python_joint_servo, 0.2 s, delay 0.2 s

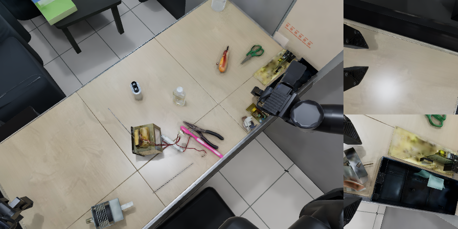R joints 85 -79 -53 -131 -136 -26 -69, 288 -519 25, 13 -40 -91, -95 -32 0, 89. L joints -90 74 -89 -102 158 41 74, 443 361 132, 17 6 -98, 32 -95 0, 32. Camera 212 -8 904, 26 -19 -95, -59 -81 0
right.servo_j([1.491, -1.379, -0.918, -2.282, -2.382, -0.461, -1.198])
right.gripper.move(0.089)
left.servo_j([-1.572, 1.297, -1.561, -1.781, 2.760, 0.714, 1.293])
left.gripper.move(0.032)

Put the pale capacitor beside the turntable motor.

right.servo_j([1.444, -1.271, -1.047, -2.350, -2.401, -0.329, -1.326])
